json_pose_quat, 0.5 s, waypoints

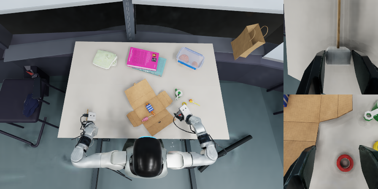R 294 -225 74, 56 44 -70, 60 -80 -3, 53. L 210 401 38, 39 51 -77, 2 -84 -55, 34. Camera 57 32 1079, 33 -1 -94, 2 -100 1
{"right": {"position": [0.294, -0.225, 0.074], "rotation": [0.134, -0.878, -0.284, -0.362], "gripper": 0.053}, "left": {"position": [0.210, 0.401, 0.038], "rotation": [0.280, -0.940, 0.049, -0.190], "gripper": 0.034}}

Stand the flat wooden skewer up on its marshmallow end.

{"right": {"position": [0.291, -0.255, 0.053], "rotation": [0.129, -0.871, -0.286, -0.379], "gripper": 0.054}, "left": {"position": [0.211, 0.399, 0.037], "rotation": [0.338, -0.918, 0.078, -0.193], "gripper": 0.024}}
